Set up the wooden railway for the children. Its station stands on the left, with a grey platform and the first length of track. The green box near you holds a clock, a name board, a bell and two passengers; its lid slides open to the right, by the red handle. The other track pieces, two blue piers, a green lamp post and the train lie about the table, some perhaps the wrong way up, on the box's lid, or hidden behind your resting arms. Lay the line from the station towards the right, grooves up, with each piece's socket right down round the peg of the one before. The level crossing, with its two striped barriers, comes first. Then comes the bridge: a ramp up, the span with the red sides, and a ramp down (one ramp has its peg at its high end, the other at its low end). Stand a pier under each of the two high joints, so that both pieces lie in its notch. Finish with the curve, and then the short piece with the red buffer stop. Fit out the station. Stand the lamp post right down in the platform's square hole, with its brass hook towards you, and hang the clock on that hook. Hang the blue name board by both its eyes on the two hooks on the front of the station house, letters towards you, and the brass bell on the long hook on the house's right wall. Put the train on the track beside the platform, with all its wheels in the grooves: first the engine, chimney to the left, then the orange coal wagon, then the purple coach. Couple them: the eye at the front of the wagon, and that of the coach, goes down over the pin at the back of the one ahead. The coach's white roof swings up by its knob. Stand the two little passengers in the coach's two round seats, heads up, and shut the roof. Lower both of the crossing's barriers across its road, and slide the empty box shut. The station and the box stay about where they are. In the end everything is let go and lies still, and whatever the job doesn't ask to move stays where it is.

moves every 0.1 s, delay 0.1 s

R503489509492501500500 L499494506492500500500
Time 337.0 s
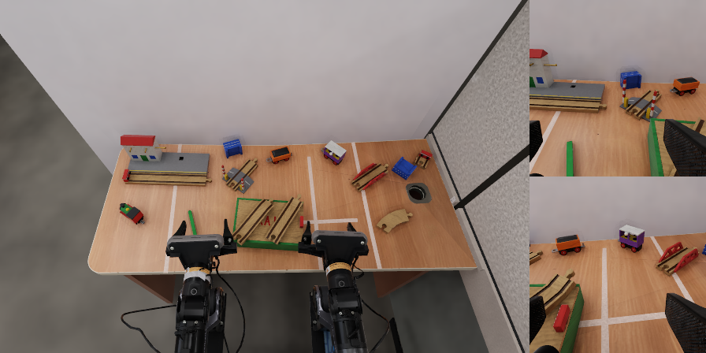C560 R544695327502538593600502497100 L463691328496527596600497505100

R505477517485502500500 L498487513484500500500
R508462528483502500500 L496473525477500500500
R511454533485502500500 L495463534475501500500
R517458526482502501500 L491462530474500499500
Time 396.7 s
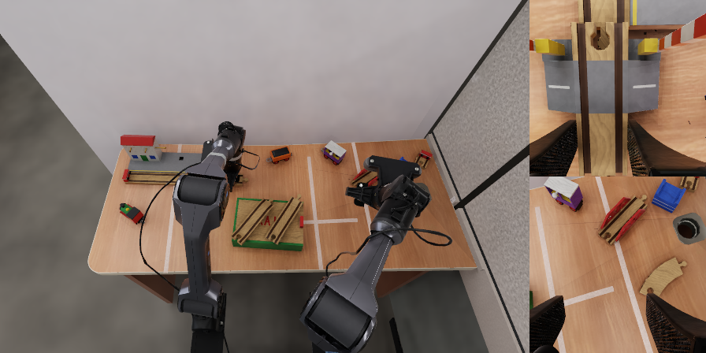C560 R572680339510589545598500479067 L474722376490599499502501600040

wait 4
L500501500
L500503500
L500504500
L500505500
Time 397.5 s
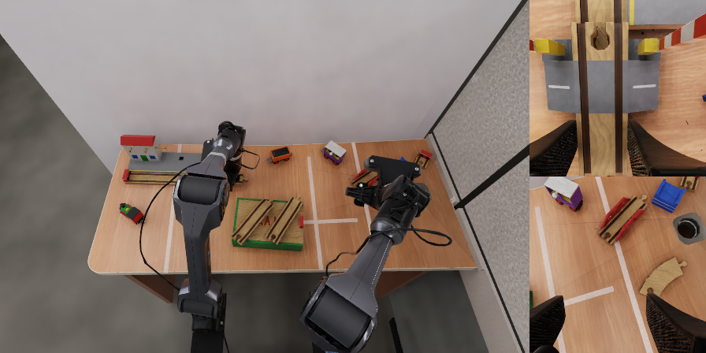C560 R572680339510589545598500479067 L474722377490599500502501600040

L500506499
L500507499
L500509499
L500512499
L500512499
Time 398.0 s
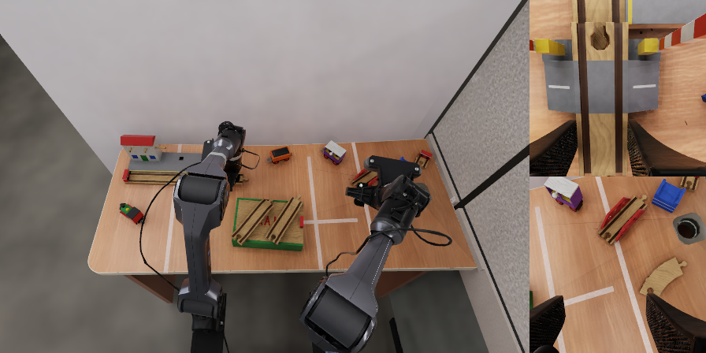C560 R572680339510589545598500479067 L474723377490600500502500600040

L500511498
L500511498
L500511498
L500511498
L500511498
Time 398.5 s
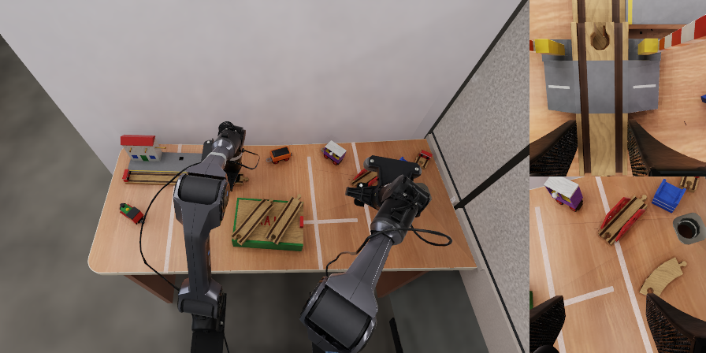C560 R572680339510589545598500479067 L474723377490600500501500600040

L499510498
L499509498
L499508498
L500507498
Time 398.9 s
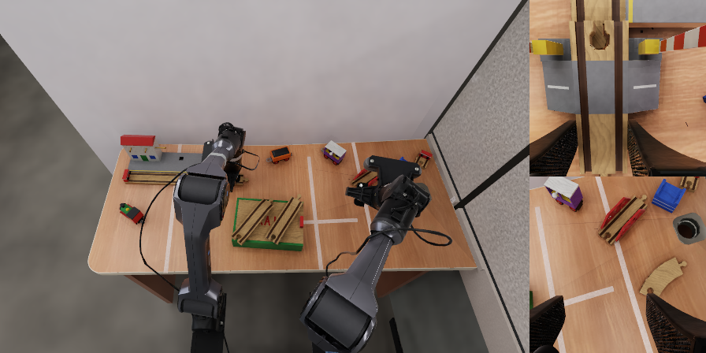C560 R572680339510589545598500479067 L474724377490600501501499600040

L499507498
L500504500
hold
hold
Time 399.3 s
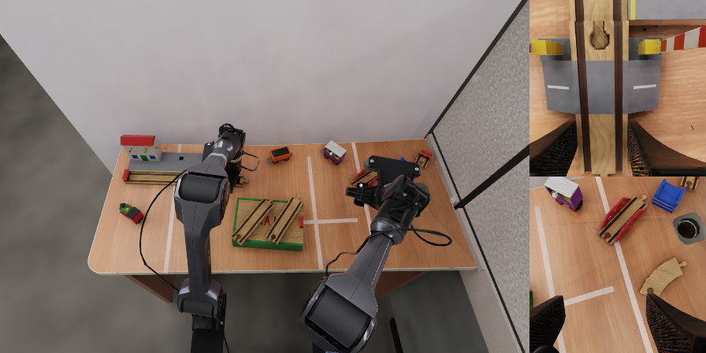C560 R572680339510589545598500479067 L474725377490600500502500600040

L500501499500500499490
hold
L500501500500501498490
L500501499
L500502499500500498490
L500502499500500498490
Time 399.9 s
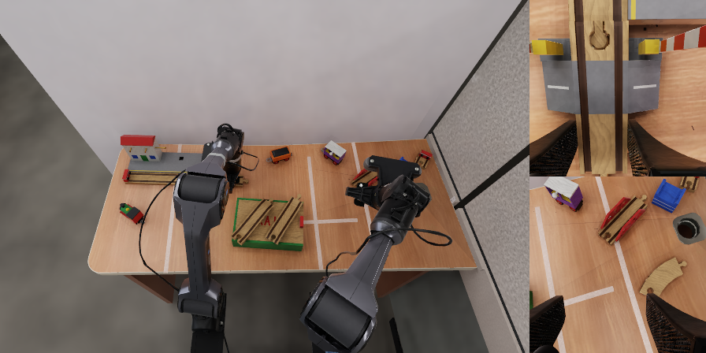C560 R572680339510589545598500479067 L474726377492600500502500600040

hold
hold
hold
hold
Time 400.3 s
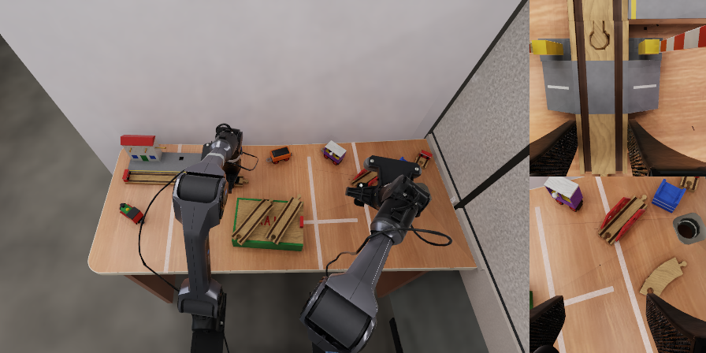C560 R572680339510589545598500479067 L474726377493600500502500600040

hold
L500501499500500499514
L500501499500500499512
L500500499500500500508
L500495499
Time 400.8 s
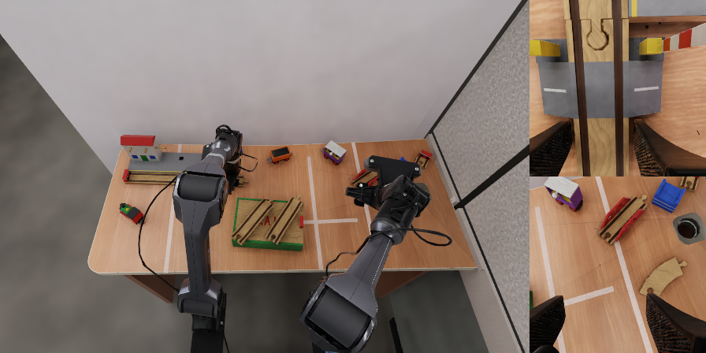C560 R572680339510589545598500479067 L474727377494600500503500600050

L500495499
L501495499
L501486499
L501476499
L502467500
L502460500
L489467501501500499460
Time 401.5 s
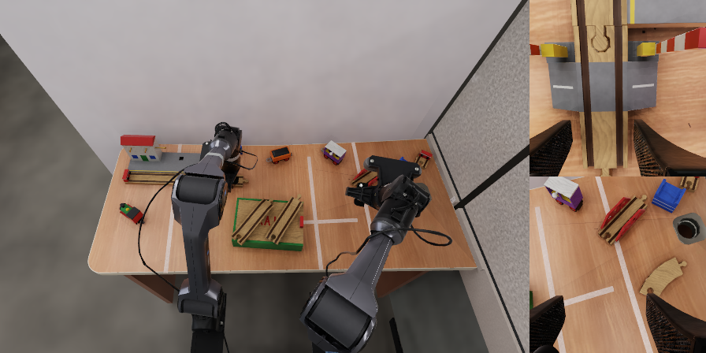C560 R572680339510589545598500479067 L474722377493600500503500600050

L477476500500500499460
L465483501500500498469
L459485501500500498488
L458484502
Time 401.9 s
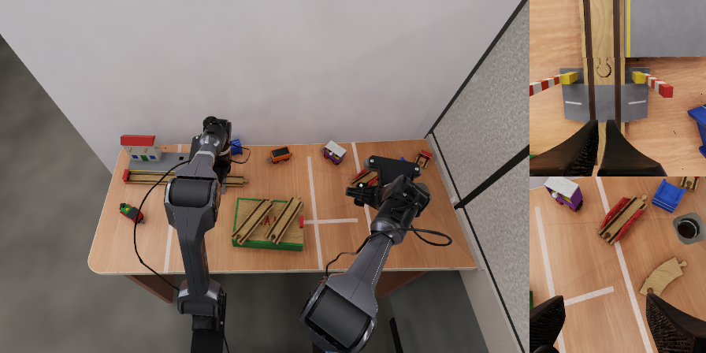C560 R572680339510589545598500479067 L466717377495600500502500600004

L459483502501501498500
L461483502
L462484501501501498500
L476487501
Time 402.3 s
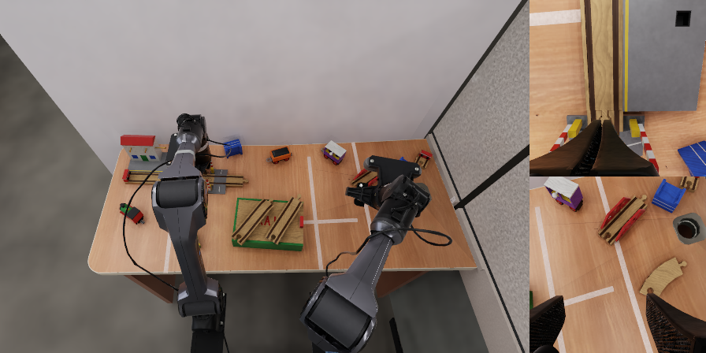C560 R572680339510589545598500479067 L452714378497600500502500600002

L489491500
L501494489
L507496479500501498500
L509497471
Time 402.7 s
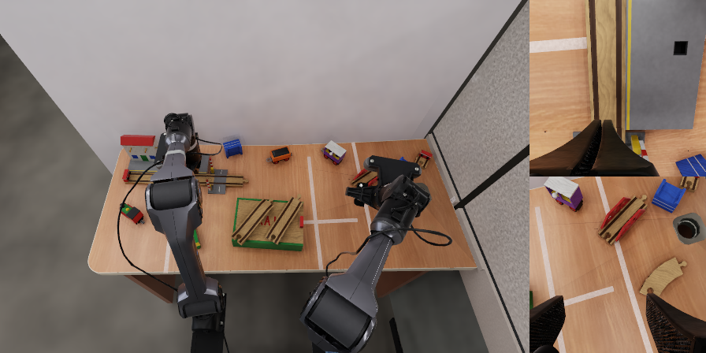C560 R572680339510589545598500479067 L447713376498600499502501600002

L509496471501501498500
L506495483
L503494494
L511494503
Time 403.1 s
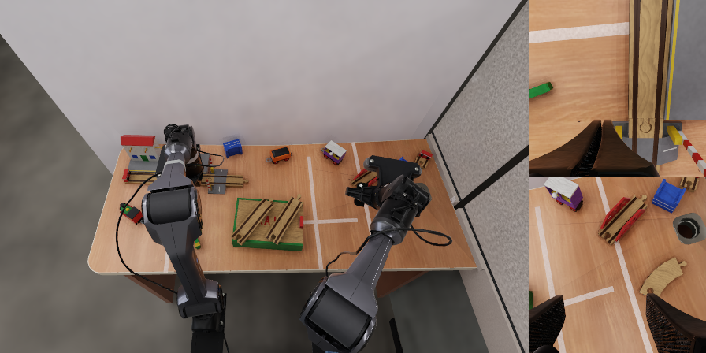C560 R572680339510589545598500479067 L450713366500600497502503600002

L520495505
L527497505
L530499504
L528504503
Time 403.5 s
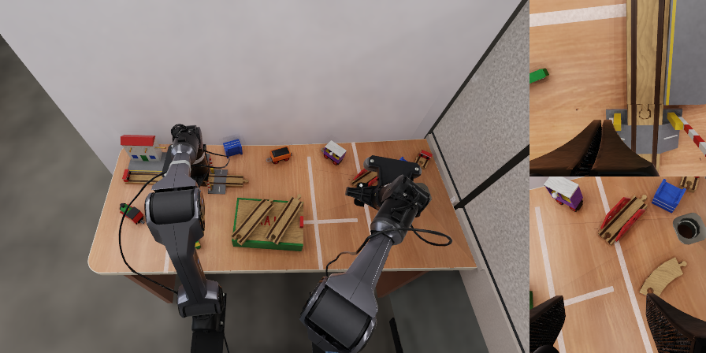C560 R572680339510589545598500479067 L455713367500600498504502600002

L526509503
L521514503
L517518503
L511518502
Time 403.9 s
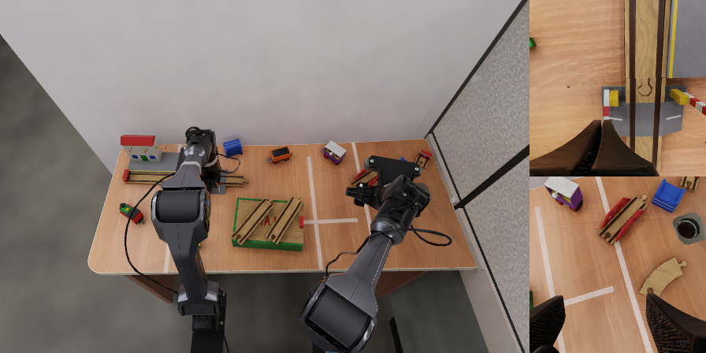C560 R572680339510589545598500479067 L463717367499600499503501600002

L507516502
L504509502
L503504502
L503501502
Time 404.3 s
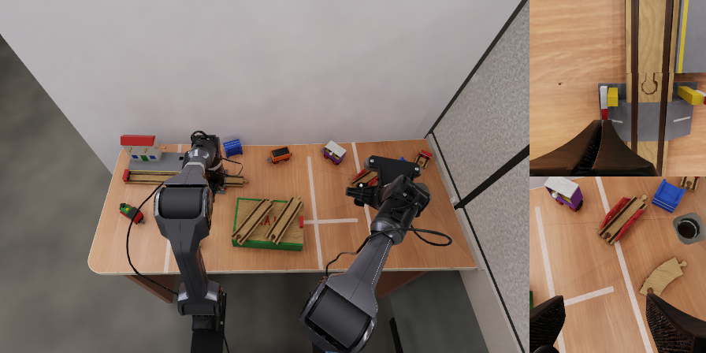C560 R572680339510589545598500479067 L464721367499600500503500600001

L503502502
L503501501
L502501501
L494491505500500499500
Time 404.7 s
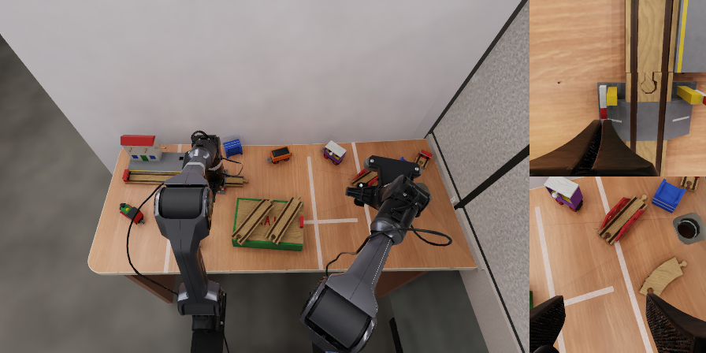C560 R572680339510589545598500479067 L465721367499600500502500600001

L487479509501500499500
L473475516502500499500
L460474519503500500500
L455477520503500500500
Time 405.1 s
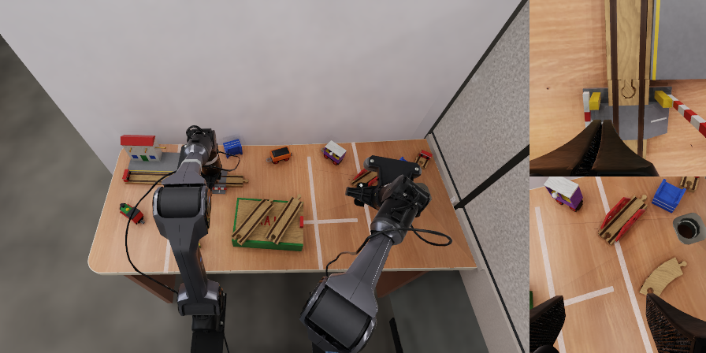C560 R572680339510589545598500479067 L461717372500600504502496600001

L455480519503501500500
L471485511
L485490503
L498494508
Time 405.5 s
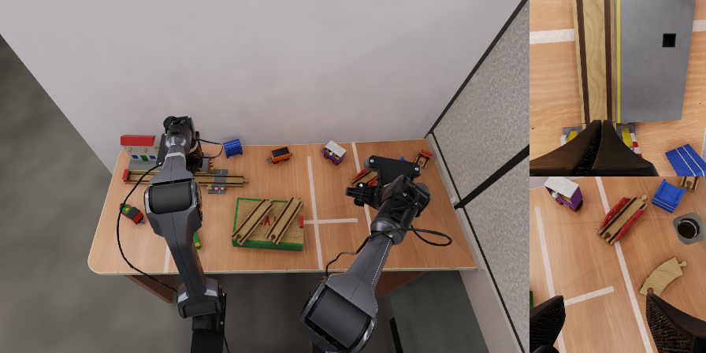C560 R572680339510589545598500479067 L449712379500600508502492600001

L504495517500500499500
L506494524
L508494527501500500500
L506494516
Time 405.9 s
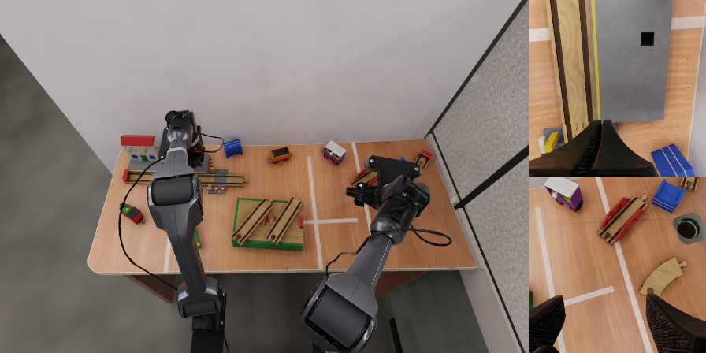C560 R572680339510589545598500479067 L450713386500600509503491600001

L502494506
L508494497
L516494494
L523496493
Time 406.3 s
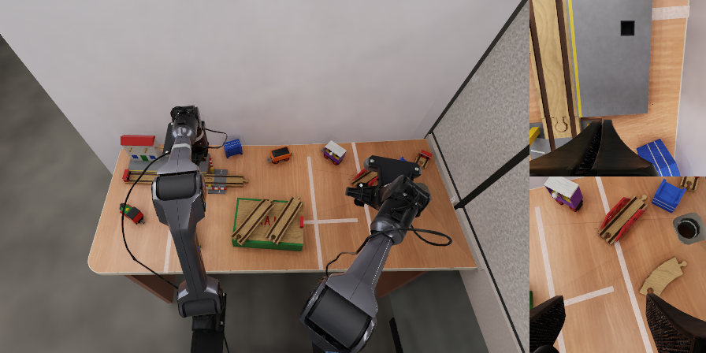C560 R572680339510589545598500479067 L453713389500600509502491600001

L526497493498500500500
L523500495498499500500
L520503497498499500500
L515510497497499500500
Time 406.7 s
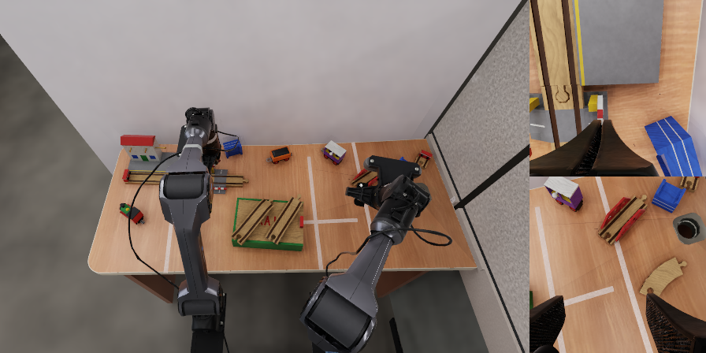C560 R572680339510589545598500479067 L462715388501600506503494600001

L511516498495500501500
L505516499495500501500
L501512499496500501500
L497503501
